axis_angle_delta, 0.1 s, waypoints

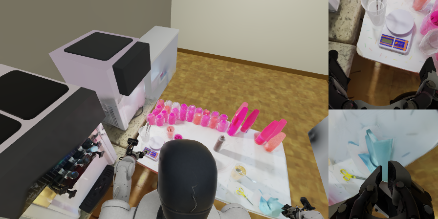R 145 -754 89, 42 -2 -91, -81 -46 -37, 9. L 455 247 271, 80 -12 -59, -16 -99 -1, 121. Camera -77 49 1285, 68 1 -73, 3 -100 1

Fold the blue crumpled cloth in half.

right position: -0.2 0.2 0.6; rotation: 0.53 -0.84 -0.09 5.9; gripper: 0.0
